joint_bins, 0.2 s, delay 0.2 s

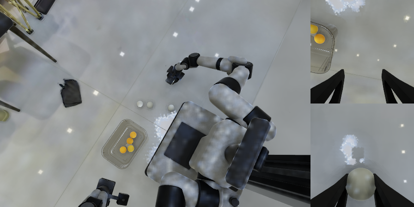R joints 7 62 -15 -88 -12 -14 -55, 339 -330 40, 7 43 -90, 100 -5 5, 33. L joints -6 112 -13 -127 -41 -49 -36, 300 367 279, 0 1 -100, -26 96 1, 53. Camera 193 118 1239, 13 -21 -97, -86 -51 0

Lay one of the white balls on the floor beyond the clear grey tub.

128 130 129 127 129 128 128 81 128 128 128 128 128 128 128 150
